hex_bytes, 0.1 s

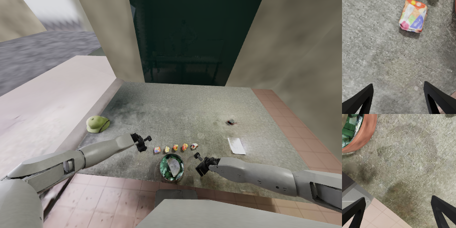R 243 874 161, -10 99 12, 78 1 62, 89. L -259 886 328, 12 99 6, 51 -1 -86, 66. Base. Camera 1047, 0 77 63, 100 0 0

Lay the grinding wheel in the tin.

7E18097F580A7F97F7000800800800800800800411800800800
